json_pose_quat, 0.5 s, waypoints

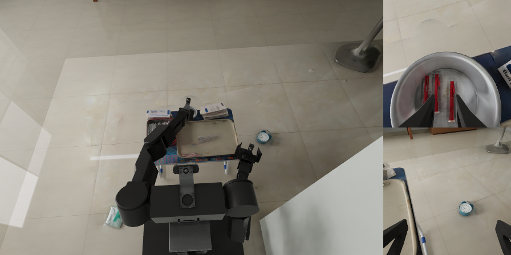R 388 -371 86, 88 -38 -30, -40 -92 0, 99. L 692 -13 45, 63 -19 -75, -30 -95 -1, 23. Camera -197 -27 1294, 52 0 -85, -4 -100 -2
{"right": {"position": [0.388, -0.371, 0.086], "rotation": [0.119, 0.788, -0.165, 0.581], "gripper": 0.099}, "left": {"position": [0.692, -0.013, 0.045], "rotation": [0.051, 0.924, -0.142, 0.351], "gripper": 0.023}}

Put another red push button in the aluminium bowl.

{"left": {"position": [0.691, -0.013, 0.067], "rotation": [0.053, 0.924, -0.141, 0.351], "gripper": 0.024}}
